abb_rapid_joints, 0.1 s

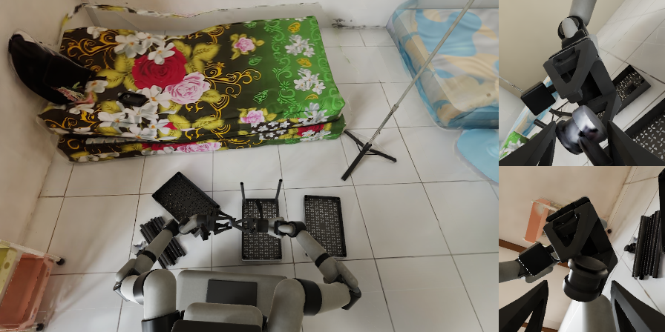R joints -20 50 -44 -103 85 37 -47, 367 5 286, 0 100 0, 36 0 -93, 54. L joints -9 41 -31 -87 -2 -68 -39, 372 31 285, 0 -100 1, -66 -1 -75, 43. Camera 43 -50 1379, 49 1 -87, 6 -100 2
T_ROB_R: MoveAbsJ [-20.0,50.5,-43.9,-103.1,85.5,36.9,-47.3], vmax, fine, tool0;
T_ROB_R: g_MoveTo 53.8;
T_ROB_L: MoveAbsJ [-8.5,41.1,-30.8,-86.9,-2.4,-67.5,-39.2], vmax, fine, tool0;
T_ROB_L: g_MoveTo 43.5;

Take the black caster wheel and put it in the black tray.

T_ROB_R: MoveAbsJ [-20.0,50.3,-44.0,-102.9,85.7,37.0,-47.0], vmax, fine, tool0;
T_ROB_R: g_MoveTo 53.9;
T_ROB_L: MoveAbsJ [-8.5,41.1,-30.8,-87.0,-2.4,-67.5,-39.2], vmax, fine, tool0;
T_ROB_L: g_MoveTo 0.0;
